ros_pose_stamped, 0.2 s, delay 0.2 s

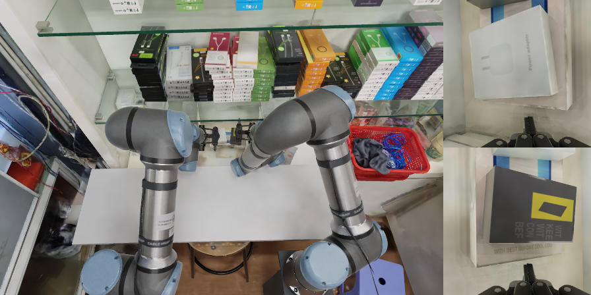R 653 -178 31, 48 10 -87, 88 -4 48, 0. L 651 47 27, 48 -14 -86, -87 5 -49, 0. Camera -114 -28 1127, 54 -1 -84, -3 -100 -1
right_pose: {position: {x: 0.6535, y: -0.1776, z: 0.0311}, orientation: {x: 0.689, y: 0.679, z: 0.214, w: 0.137}}
right_gripper: {position: 0.0000}
left_pose: {position: {x: 0.6511, y: 0.0472, z: 0.0265}, orientation: {x: -0.653, y: 0.711, z: -0.224, w: 0.134}}
left_gripper: {position: 0.0000}

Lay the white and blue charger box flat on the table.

right_pose: {position: {x: 0.6551, y: -0.1681, z: 0.0251}, orientation: {x: 0.689, y: 0.681, z: 0.208, w: 0.133}}
left_pose: {position: {x: 0.6510, y: 0.0385, z: 0.0217}, orientation: {x: -0.656, y: 0.710, z: -0.222, w: 0.129}}
